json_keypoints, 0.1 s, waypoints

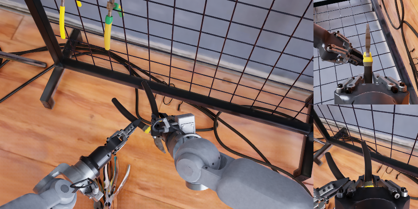R 535 67 237, 61 38 -70, 37 -91 -17, 18. L 507 114 239, 81 -58 -8, 6 22 -97, 19. Camera 122 15 1254, 40 5 -92, 12 -99 0
{"right": {"points": [461.9, 21.7, 320.5, 527.8, 84.4, 240.0, 541.8, 50.2, 233.5]}, "left": {"points": [410.1, 184.5, 248.3, 508.3, 118.8, 219.8, 505.8, 110.1, 257.6]}}

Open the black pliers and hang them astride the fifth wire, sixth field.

{"right": {"points": [461.3, 22.9, 320.7, 533.7, 70.9, 237.2, 539.0, 52.0, 233.3]}, "left": {"points": [409.7, 185.2, 248.7, 507.1, 117.0, 229.5, 505.8, 112.6, 248.9]}}
